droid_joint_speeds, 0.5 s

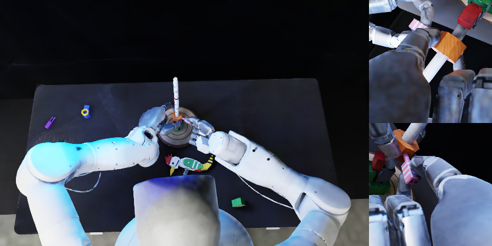R joints 57 -39 14 93 33 -43 -7, 512 -17 115, 59 80 -5, 10 -2 100, 10, tips -42 -85 197, -41 -103 197, -26 -75 100, -5 -78 94, 13 -85 83. L joints 98 -29 -42 92 -40 -47 -17, 524 23 115, 27 -65 -71, 92 40 -2, 31, tips -43 77 196, -45 118 198, -25 76 99, -4 79 94, 15 84 84. Camera 67 -8 1231, 36 0 -93, -1 -100 -1

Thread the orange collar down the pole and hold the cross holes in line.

[0.08, 0.04, -0.09, -0.04, 0.08, 0.01, 0.05, 1.00, 0.000, 0.000, 0.000, 0.000, 0.000, 0.000, 0.000, 0.000, 0.000, 0.000, 0.000, 0.000, 0.000, 0.000, 0.000, -0.05, -0.03, 0.07, 0.00, -0.09, 0.02, -0.06, 1.00, 0.000, 0.000, 0.000, 0.000, 0.000, 0.000, 0.000, 0.000, 0.000, 0.000, 0.000, 0.000, 0.000, 0.000, 0.000]
